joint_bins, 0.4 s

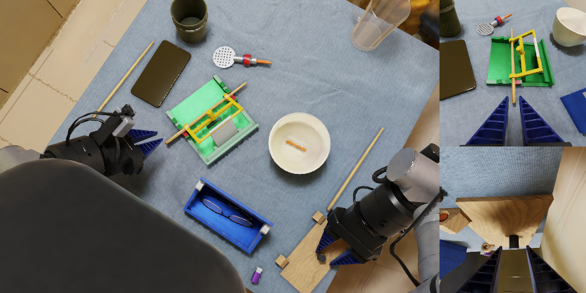R joints -55 -43 73 -45 -100 92 -71, 210 -302 30, -61 12 -78, -19 -98 0, 38. L joints 40 21 -16 -129 -147 -29 -70, 233 144 79, 70 -37 -61, -35 -92 17, 18. Camera 167 -56 904, 14 9 -99, 52 -85 0

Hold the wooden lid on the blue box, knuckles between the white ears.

131 130 129 129 129 124 128 95 128 128 128 128 128 128 128 50
